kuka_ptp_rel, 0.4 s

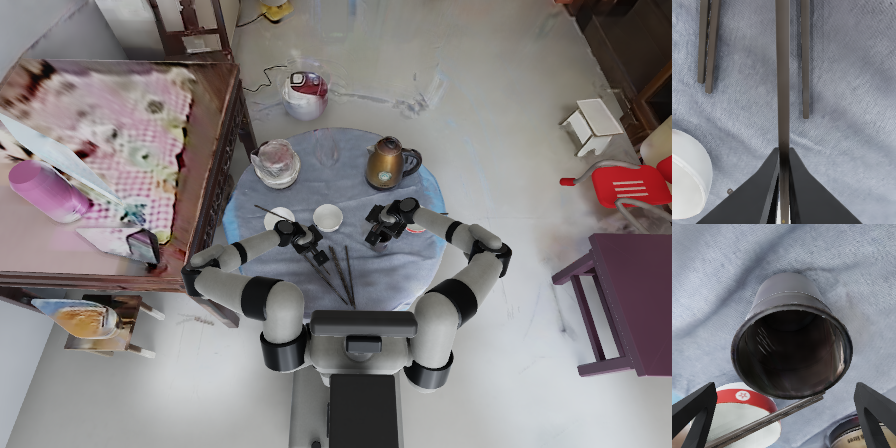R joints -59 38 -75 -88 -33 -8 -63, 467 -130 130, 10 -5 -99, 57 82 2, 88. L joints -47 54 -70 -105 -39 -4 -59, 402 146 96, 9 -5 -100, -60 80 -9, 6. Camera -140 48 1279, 48 0 -88, 1 -100 0

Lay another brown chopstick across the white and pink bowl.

R: PTP_REL {A1 -0.64, A2 -2.23, A3 -1.17, A4 -0.73, A5 -1.68, A6 -1.76, A7 -1.13}
R: GRIP(88.9)
L: PTP_REL {A1 0.05, A2 0.36, A3 1.62, A4 1.84, A5 1.21, A6 0.05, A7 0.60}
L: GRIP(0.0)
